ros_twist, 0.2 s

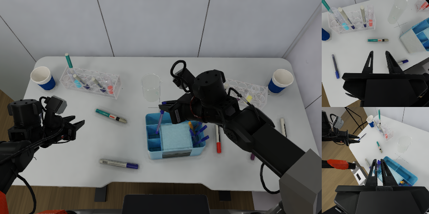R 302 -6 272, 38 76 -53, 72 -60 -35, 9. L 300 275 167, 67 -37 -65, -42 -90 8, 33. Camera 5 -5 853, 45 1 -89, 1 -100 -1

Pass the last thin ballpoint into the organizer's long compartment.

right_twist: {linear: {x: -0.031, y: -0.061, z: -0.006}, angular: {x: -0.32, y: -0.22, z: -0.12}}
right_gripper: {position: 0.000}
left_twist: {linear: {x: 0.027, y: 0.133, z: -0.061}, angular: {x: 0.11, y: 0.19, z: 0.20}}
left_gripper: {position: 0.033}
